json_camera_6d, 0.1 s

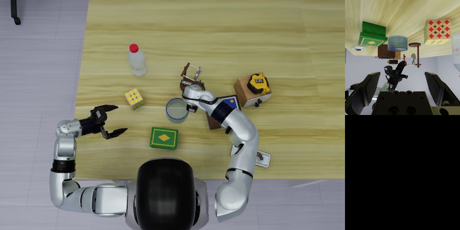R 93 -96 971, 16 -21 96, 96 28 -10, 5. L -175 12 894, 81 -21 54, -43 -85 31, 79. Camera 975, 2 -35 -94
{"right": {"position": [0.093, -0.096, 0.971], "rotation": [0.245, -0.937, -0.248, 0.956, 0.277, -0.101], "gripper": 0.005}, "left": {"position": [-0.175, 0.012, 0.894], "rotation": [-0.396, 0.485, 0.780, -0.429, -0.848, 0.310], "gripper": 0.079}}

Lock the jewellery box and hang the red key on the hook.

{"right": {"position": [0.092, -0.103, 0.964], "rotation": [0.250, -0.930, -0.269, 0.954, 0.284, -0.096], "gripper": 0.000}, "left": {"position": [-0.174, 0.012, 0.893], "rotation": [-0.396, 0.485, 0.780, -0.430, -0.848, 0.309], "gripper": 0.080}}
